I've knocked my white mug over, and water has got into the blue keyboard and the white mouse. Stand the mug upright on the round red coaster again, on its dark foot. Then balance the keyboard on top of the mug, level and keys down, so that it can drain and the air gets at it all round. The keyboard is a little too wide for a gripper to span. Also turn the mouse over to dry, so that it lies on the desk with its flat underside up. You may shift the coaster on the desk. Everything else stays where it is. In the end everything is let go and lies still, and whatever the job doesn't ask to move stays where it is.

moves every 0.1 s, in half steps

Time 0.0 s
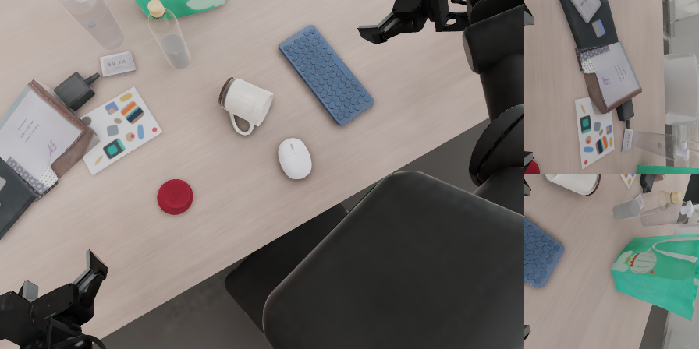C581 R548661363426558534541500591107e614647266 L408661237461558572589502546107e486650148

R491512475503504502500
R482524448505510506500
R477530435504510508500
R479530436504510508500
R478530433504510508500e505478405
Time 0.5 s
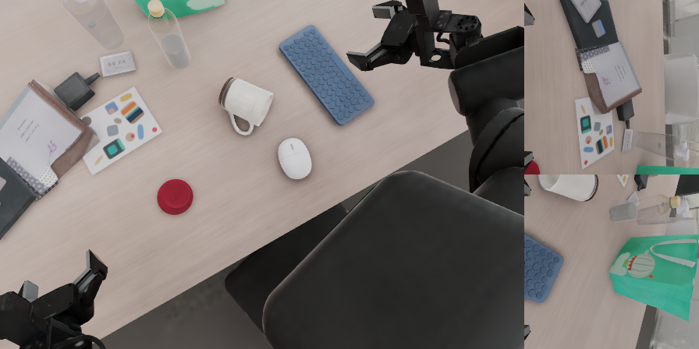C581 R544666352426553542548498588107e609649250 L408661237461558572589502546107e486650148

R478530433504510508500e515466411
R482534431504510505500
R480534431502510507500
R477532435502510507500e517452432
R478532433502510507500e536442450
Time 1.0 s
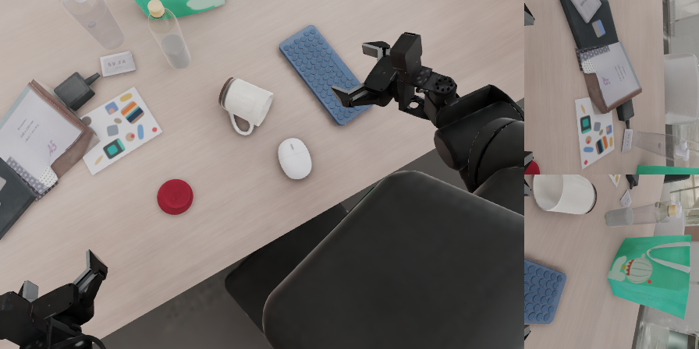C581 R539672337428544553558496581107e611640229 L408661237461558572589502546107e486650148

R479536429502508507500
R481538430502508507500
R480538431501510508500e522456471
R481538430501510508500e520462480
R478538430501508506500
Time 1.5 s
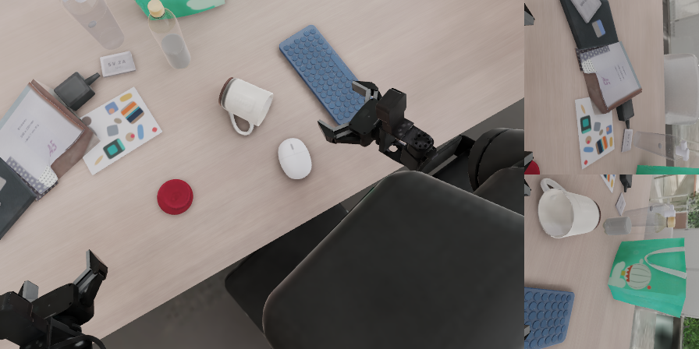C581 R533680320431536563566497575107e616628219 L408661237461558572589502546107e486650148

R480536431501510506495
R478534433504512508495e505486491
R478536433502510507500e507492500
R477536432502508507500
R477532435504508508500
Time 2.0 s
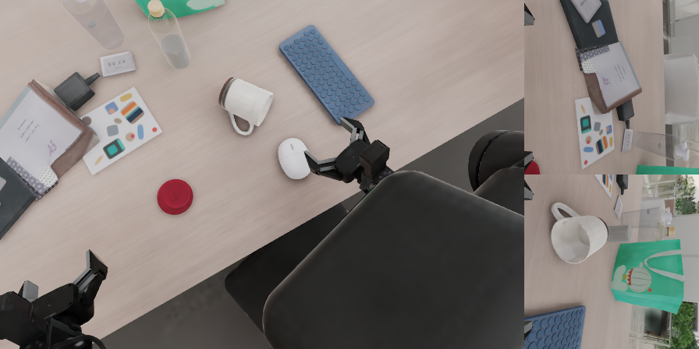C581 R528687304436528571574497567102e615626216 L408661237461558572589502546107e486650148

R479532439502510507500e495512506
R485520461500506503500e511512521
R484516468500502503500
R488514470504504505500
R488518470502504504500e504516521
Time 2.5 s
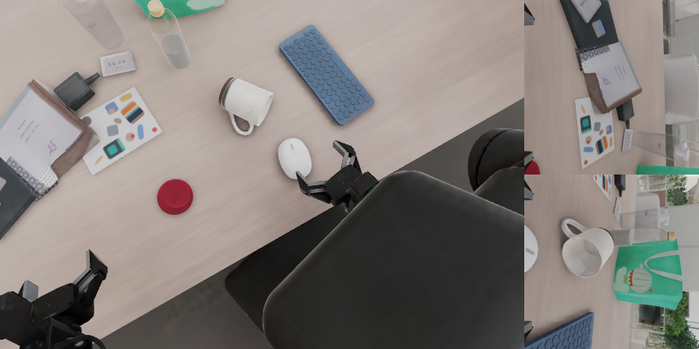C581 R525692294440524576578499562102e614629217 L408661237461558572589502546107e486650148

R490514477500504503500e516516532
R489508479
R491506483500500503500
R494506488e512514530
R496506489502502501500e520516540
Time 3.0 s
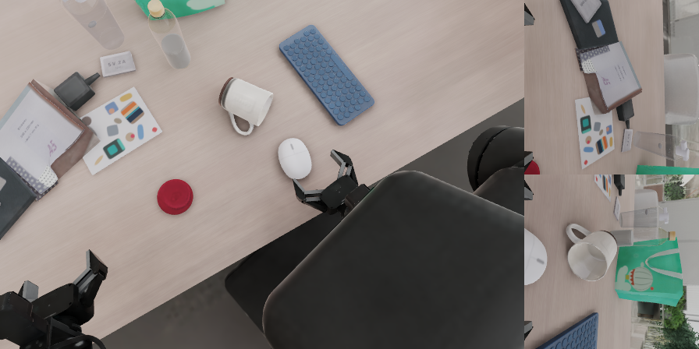C581 R524694291441522578580499560102e617632223 L408661237461558572589502546107e486650148

R491504488
R491504488500500503500
R496504492e510512530
R498504493e517514543
R494500495
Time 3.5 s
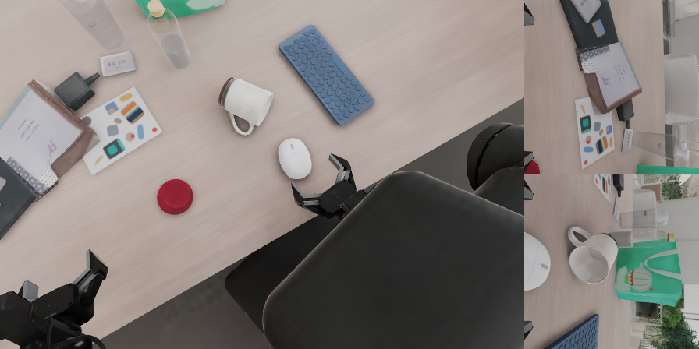C581 R523695289442521578580500560102e619634230 L408661237461558572589502546107e486650148

R495500496
hold
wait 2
R490516513497502498500
R482532527494502495500
R476534532494500495500e491530541
